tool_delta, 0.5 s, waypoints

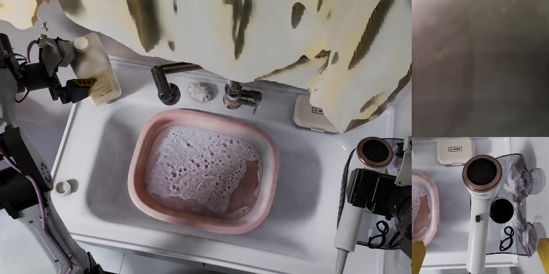R 315 753 156, 10 88 46, 97 0 -22, 94. L -276 915 469, 83 39 40, 45 -3 -89, 82. Camera 1085, 0 95 31, 100 0 0

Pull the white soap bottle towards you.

R500500500 L516503497499507502460
